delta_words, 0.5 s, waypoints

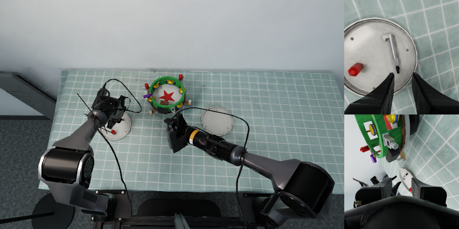R -14 716 256, -69 51 52, 17 80 -57, 33. L -236 783 329, -12 96 24, 36 -18 92, 24. Camera 851, 0 92 39, 100 0 0

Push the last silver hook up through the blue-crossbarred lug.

R left 16 down 14 near 30 tipaway 14 ccw 15 tipleft 1 open 1 L left 14 down 25 away 3 tipnear 8 ccw 12 tipleft 10 close 1
